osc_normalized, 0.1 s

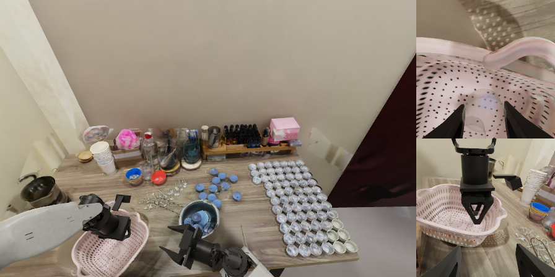R 432 191 129, 36 93 -9, 92 -34 21, 54. L 483 363 50, 15 -12 -98, -20 -98 9, 39. Base. Camera 156 58 748, 76 1 -64, 0 -100 -2

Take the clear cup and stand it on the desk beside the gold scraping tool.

[0.000, 0.000, 0.000, 0.000, 0.000, 0.000, -0.24, -0.001, -0.006, 0.069, 0.001, -0.014, 0.015, 0.19, 0.000, 0.000, 0.000]
